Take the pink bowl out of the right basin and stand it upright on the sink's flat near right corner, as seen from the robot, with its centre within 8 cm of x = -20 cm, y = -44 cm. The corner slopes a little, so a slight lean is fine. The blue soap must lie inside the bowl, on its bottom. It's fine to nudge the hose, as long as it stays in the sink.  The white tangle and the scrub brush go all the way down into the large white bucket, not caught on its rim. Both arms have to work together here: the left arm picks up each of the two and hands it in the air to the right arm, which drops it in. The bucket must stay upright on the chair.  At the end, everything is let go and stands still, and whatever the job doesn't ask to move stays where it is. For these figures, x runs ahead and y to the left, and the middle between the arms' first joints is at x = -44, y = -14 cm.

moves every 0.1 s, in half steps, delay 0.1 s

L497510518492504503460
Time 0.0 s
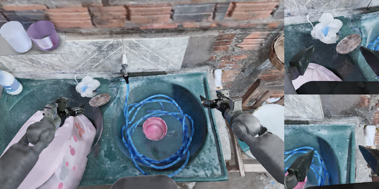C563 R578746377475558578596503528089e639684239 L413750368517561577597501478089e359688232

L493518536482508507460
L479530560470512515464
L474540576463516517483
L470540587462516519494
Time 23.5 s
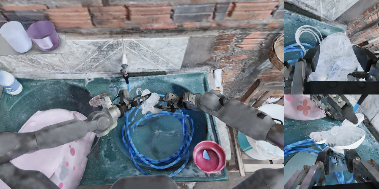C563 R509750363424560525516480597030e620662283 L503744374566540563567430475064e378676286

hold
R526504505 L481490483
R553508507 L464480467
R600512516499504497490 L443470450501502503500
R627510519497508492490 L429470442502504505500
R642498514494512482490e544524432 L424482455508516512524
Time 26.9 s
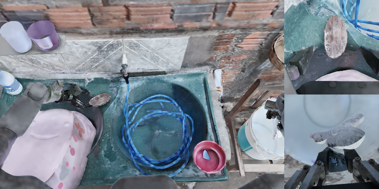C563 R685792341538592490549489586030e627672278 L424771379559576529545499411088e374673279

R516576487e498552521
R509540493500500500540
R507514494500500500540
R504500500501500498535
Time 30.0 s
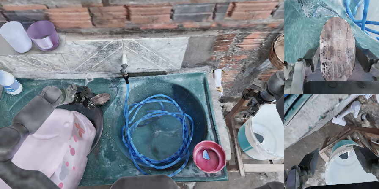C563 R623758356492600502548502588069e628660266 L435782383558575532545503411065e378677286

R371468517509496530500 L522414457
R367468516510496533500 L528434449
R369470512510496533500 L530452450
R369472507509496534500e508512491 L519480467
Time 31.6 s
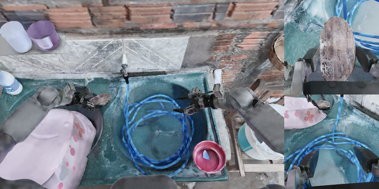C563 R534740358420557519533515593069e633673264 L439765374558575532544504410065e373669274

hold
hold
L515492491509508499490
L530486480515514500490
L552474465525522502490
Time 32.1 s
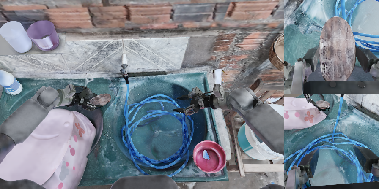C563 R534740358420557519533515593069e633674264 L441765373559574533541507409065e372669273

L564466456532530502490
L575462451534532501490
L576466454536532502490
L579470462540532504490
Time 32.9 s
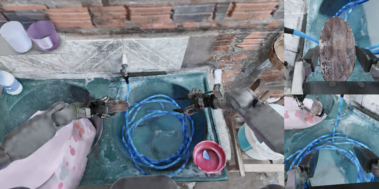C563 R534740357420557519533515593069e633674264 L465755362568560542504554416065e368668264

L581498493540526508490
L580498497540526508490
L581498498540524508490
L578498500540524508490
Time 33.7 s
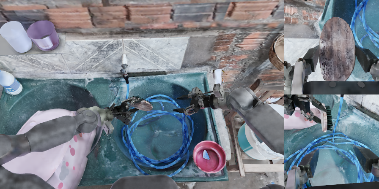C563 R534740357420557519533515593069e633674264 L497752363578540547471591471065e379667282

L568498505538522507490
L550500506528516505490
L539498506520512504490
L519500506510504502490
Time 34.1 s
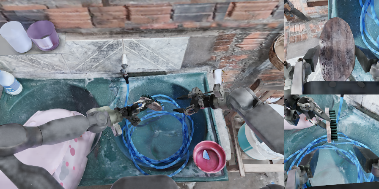C563 R534740357420557519533515593069e633674264 L509751364583533545464593498065e386668291

L507500503
hold
hold
hold
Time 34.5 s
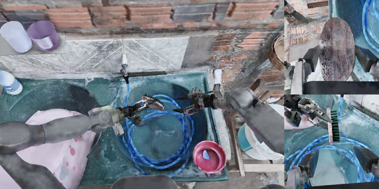C563 R534740357420557519533515593069e633673265 L510751364583533545463593501065e387668293

hold
R480508502
R460516507
R440528507
R433534509498500499500
R436540508
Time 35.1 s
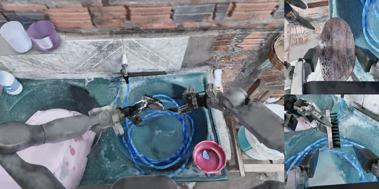C563 R526743360420557520534515593069e630671270 L511751364583533545463593501065e387668293

R439542507
R449540507e479508543
R458534506e483512536
R478518506500500500460
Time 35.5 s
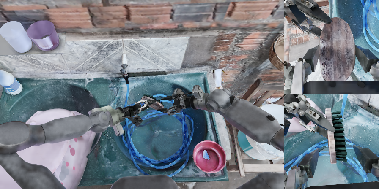C563 R515751362421558519534516593069e625670280 L511751364583533545463593500065e387668293

R491506501502500501460
R499498502502500501460
R500500500500500500460
R499498497500500500470
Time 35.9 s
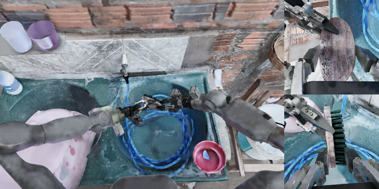C563 R513752362421558520534515593030e624671282 L511751364583532545463593500065e387668293

R499498497500500500470
R498498499500500500470
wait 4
L497500501502500501525
L497500501502500501525
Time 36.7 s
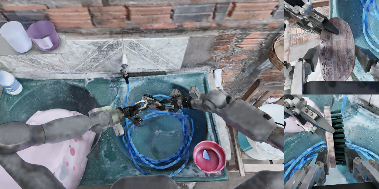C563 R513752362421558520534515593030e624671282 L511751364583532545463593501065e387668293

L500502500500500500522
L498502499500500500509
hold
hold
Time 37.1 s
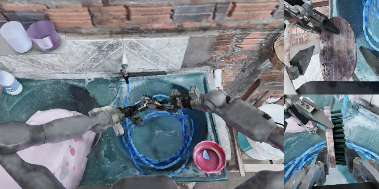C563 R513752362421558519534515593030e625671281 L511751364583532545463593501088e387668292

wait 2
R528502496 L479492489
R555500493 L456482477
R594498494498502495490 L423474465
R615496495496504490490 L404474459
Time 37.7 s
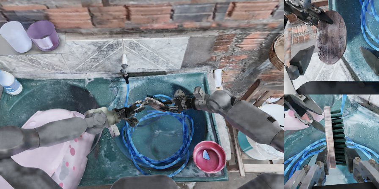C563 R520752361421558518533515593030e627672277 L504749361583532545463593501088e382667286

R631486503495506481490 L394480464
R637482506492504473490e524510447 L394482468
R636472512494504469490e514502462 L414486477
R635468516494506469490 L436490486
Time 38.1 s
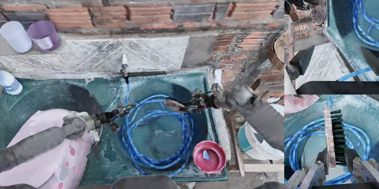C563 R546751359432572515536515592030e632673267 L484746354583532545463593501088e370668267

R634470511493506466490 L472494490
R636476512493506466490 L490496498
R635480509493504466490
R637486506491504466490
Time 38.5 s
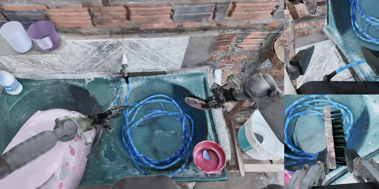C563 R570747360449585513541511591030e632670264 L478745353583532545464593501088e366669260

R637492504491506466490
R636496503491506466490
R637502499490504467490
R636506497490504467490e470450520
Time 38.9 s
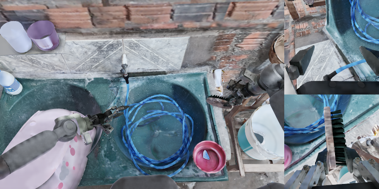C563 R600746361474596507545506589030e629662266 L478745353583532545463593501088e366669260

R639514496492506468490e469452522
R642516493491504466490
R644522489491504466490
R637528489490504467490
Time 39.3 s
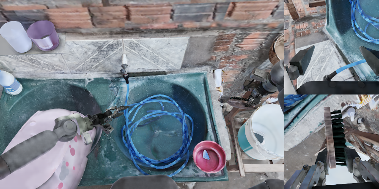C563 R627748360497600502548500588030e624655270 L478745353583532545463593501088e366669260

R636532486490504467490
R636532486489504469490e476498542
R627540487488504471490e476506546
R626546484488504471490
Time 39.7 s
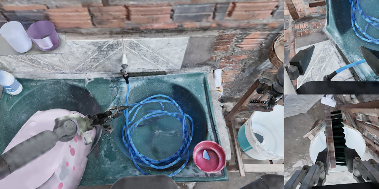C563 R653754359518598496549494587030e621655276 L478745353583532545463593501088e366669260

R609564483491504475490
R598574485493504480490
R579588483494502484490
R572596485495502487490
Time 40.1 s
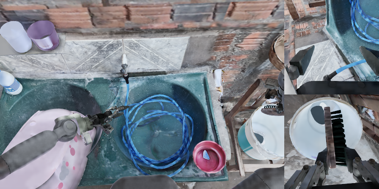C563 R674765358534594492549490586030e619662284 L478745353583532545463593501088e366669260

R552614485495502491490
R545624486494502493490
R530626485
R525622487
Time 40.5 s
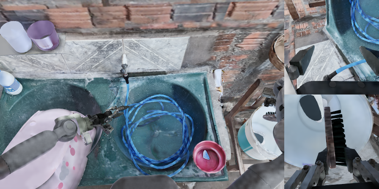C563 R684787356538592490550489586030e618675292 L478745353583532545463593501088e366669260

R518598488
R515576489
R509538495500500500540
R503514497500498500540
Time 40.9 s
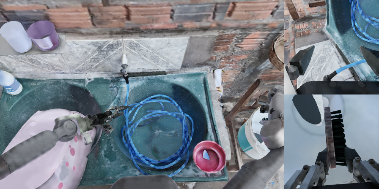C563 R687804355539592489550490586031e617688296 L478745353583532545463593501088e366669260

R503502499500500500536
R501502498500500500518
R499502497500500500505
hold
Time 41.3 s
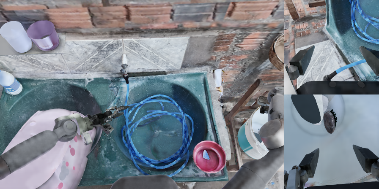C563 R687805355539592489549489586069e617689296 L478745353583532545463593501088e366669260

hold
R503500497
hold
hold
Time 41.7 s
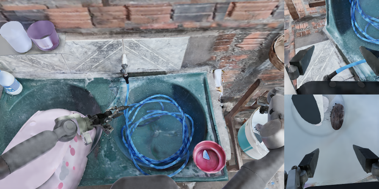C563 R687805355538592489549489586069e617689296 L478745353583532545463593501088e366669260

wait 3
R497478501
R493454501
R483420508
R478400510
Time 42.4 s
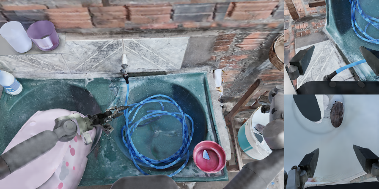C563 R687801354539591489549490586069e617686295 L478745353583532545463593501088e366669260

R479392513
R480396511
R483418508
R486436507
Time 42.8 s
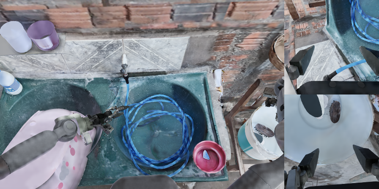C563 R684780355539591489549490586069e619672290 L478745353583532545463593501088e366669260

R492466503
R496486505
hold
hold
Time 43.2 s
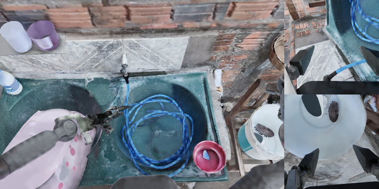C563 R683773356539592489550489586069e619668288 L478745353583532545463593501088e366669260

hold
hold
hold
hold
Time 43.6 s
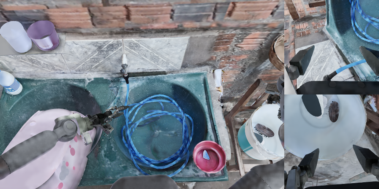C563 R682773356539592489549489586069e619668288 L478745353583532545463593501088e366669260

hold
hold
hold
hold
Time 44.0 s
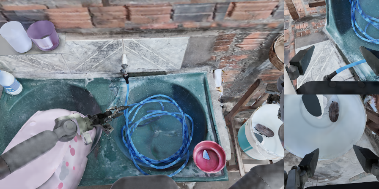C563 R682773356539592489549489586069e619668288 L478745353583532545463593501088e366669260

hold
hold
hold
hold
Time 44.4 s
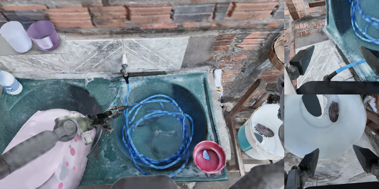C563 R682773356539592489549489586069e619668288 L478745353583532545463593501088e366669260

done
